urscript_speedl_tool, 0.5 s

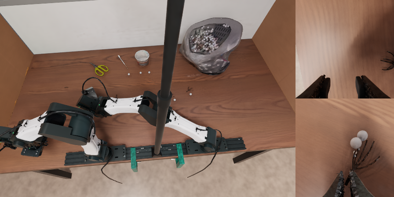R -316 833 468, -39 67 63, 85 -2 53, 4. L -527 793 202, -34 94 2, 6 0 100, 27. Camera 879, -2 86 51, 100 2 0

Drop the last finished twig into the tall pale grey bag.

speedl(in_tool([0.039, 0.089, -0.048, -0.08, -0.04, 0.06]), a=5) # right
rq_move(254) # right
speedl(in_tool([0.000, 0.000, 0.000, 0.00, 0.00, 0.00]), a=5) # left
rq_move(179) # left
